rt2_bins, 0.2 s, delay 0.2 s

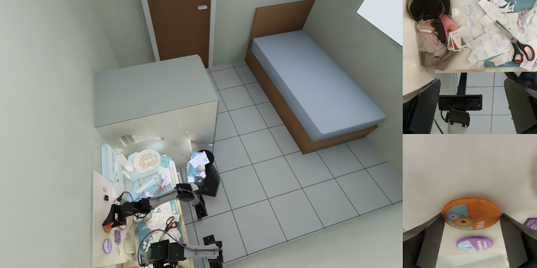R 559 -140 321, 98 -1 -22, -22 10 -97, 75. L 275 110 317, 48 1 -87, -2 -100 -2, 87. Camera 76 157 1583, -15 -50 -85, -96 28 0

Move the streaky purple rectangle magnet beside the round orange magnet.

0 119 128 132 128 128 128 0 128 128 128 128 128 128 0
